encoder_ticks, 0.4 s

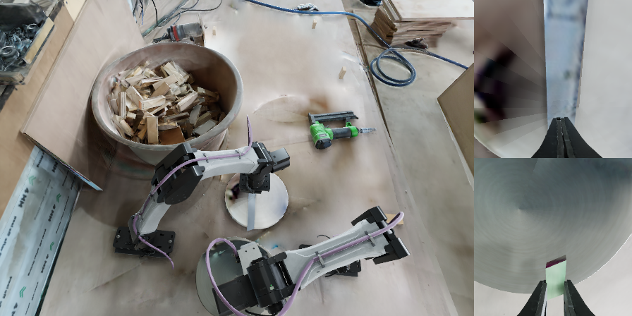R joints 116 92 87 -85 1 91, -118 -57 196, 2 0 -100, 42 -91 0, 12. L joints -60 123 95 -63 0 -62, 202 -39 55, -1 1 -100, 3 -100 -1, 0. Camera -159 4 937, 49 2 -87, 9 -100 2
3362,3100,3042,1079,2057,3081,12,1361,3444,3132,1328,2049,1347,0

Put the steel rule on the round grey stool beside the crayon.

3361,3099,3028,1091,2058,3079,0,1361,3444,3132,1328,2049,1347,40
